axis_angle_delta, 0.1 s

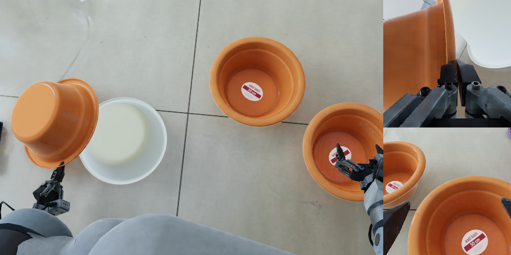R 430 -323 246, 80 24 -55, 27 -96 -2, 101. L 149 448 98, 99 3 -13, -10 -49 -87, 3. Camera 114 31 1196, 23 7 -97, 30 -95 0

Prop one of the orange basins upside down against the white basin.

left position: 0.0 0.1 0.1; rotation: 0.74 0.07 0.67 0.1; gripper: 0.0
